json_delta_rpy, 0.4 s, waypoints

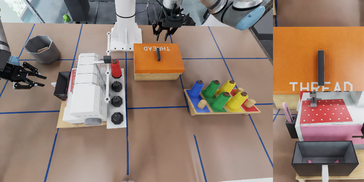R 485 -434 174, -2 64 -77, 100 3 -1, 42. L 263 204 246, 0 0 -100, -2 -100 0, 45. Camera 801 6 705, -41 7 -91, 6 100 5

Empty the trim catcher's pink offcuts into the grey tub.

{"right": {"position": {"x": 1.6, "y": 28.0, "z": -26.0}, "rotation": {"roll": 0.0, "pitch": 0.1, "yaw": -0.1}, "grip": 0.47}, "left": {"position": {"x": 0.2, "y": -0.1, "z": -0.8}, "rotation": {"roll": 0.0, "pitch": 0.0, "yaw": -0.2}, "grip": 0.52}}
